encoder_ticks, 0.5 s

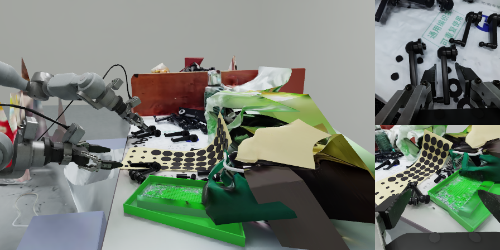R joints -77 50 52 118 43 -35 -14, 539 -329 129, 92 26 -30, 27 -96 -2, 100. L joints 5 -62 32 -89 -106 14 -77, 683 138 28, 67 13 -73, 34 -93 15, 29. Camera 519 -1175 505, 23 92 -32, 97 -25 0
1171,2615,2639,3394,2540,1649,1890,100,2104,1339,2408,1032,837,2205,1173,29

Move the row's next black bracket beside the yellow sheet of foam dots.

1171,2615,2639,3394,2540,1649,1890,100,1992,1340,2436,1197,829,2409,1433,35
